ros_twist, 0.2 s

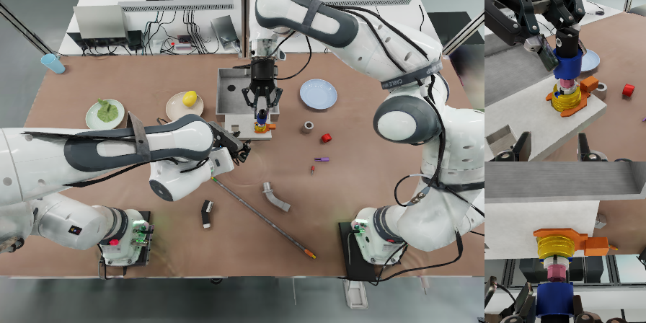R 342 -45 334, -79 0 -61, 1 -100 -1, 34. L 273 21 291, 66 -54 -53, -63 -78 0, 42. Camera -54 20 937, 35 1 -94, -1 -100 -1

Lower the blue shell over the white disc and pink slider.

right_twist: {linear: {x: -0.001, y: 0.000, z: -0.005}, angular: {x: 0.00, y: 0.00, z: 0.00}}
right_gripper: {position: 0.000}
left_twist: {linear: {x: 0.000, y: 0.000, z: 0.000}, angular: {x: 0.00, y: 0.00, z: 0.00}}
left_gripper: {position: 0.042}
